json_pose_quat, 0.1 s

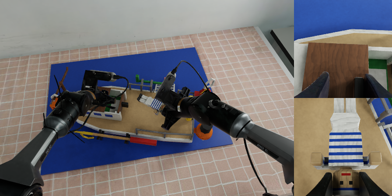R 352 -108 149, 50 23 -84, 72 -65 25, 24. L 461 108 129, 57 -21 -79, -35 -94 -1, 32. Camera 14 24 779, 53 -10 -84, -19 -98 0
{"right": {"position": [0.352, -0.108, 0.149], "rotation": [0.004, 0.861, 0.420, 0.286], "gripper": 0.024}, "left": {"position": [0.461, 0.108, 0.129], "rotation": [0.053, 0.932, -0.167, 0.317], "gripper": 0.032}}

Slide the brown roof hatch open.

{"right": {"gripper": 0.000}, "left": {"position": [0.448, 0.099, 0.145], "rotation": [0.051, 0.936, -0.165, 0.307]}}
